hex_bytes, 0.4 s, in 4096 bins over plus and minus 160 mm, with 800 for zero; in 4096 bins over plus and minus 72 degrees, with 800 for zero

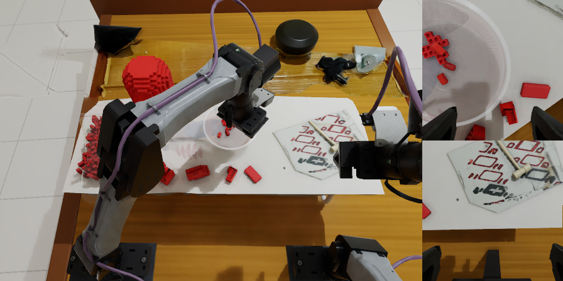R 292 479 190, 0 91 41, 100 1 -1, 89. L 66 578 323, 13 99 1, 74 -9 -67, 59. Camera 700, -3 89 45, 100 4 0

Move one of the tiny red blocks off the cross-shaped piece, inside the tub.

80080080080080080001F8F46B783481A8564623E7
